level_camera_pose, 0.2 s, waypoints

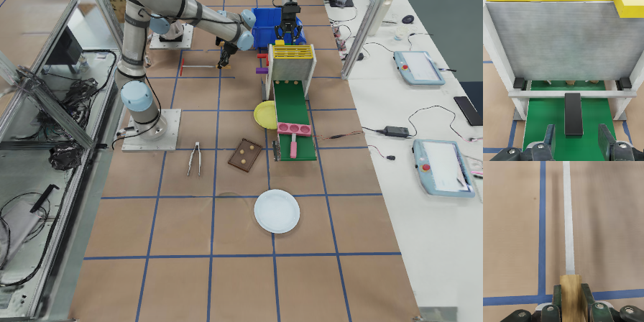R -124 942 1153, -50 87 1, 1 0 100, 22. L 229 822 1149, 0 70 -71, -100 0 1, 46. Camera 998, 0 87 50, 100 1 0
R469736538450587501501500600022 L557706537500570429400500501046

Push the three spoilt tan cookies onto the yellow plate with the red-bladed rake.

R485724517454588516532500595000
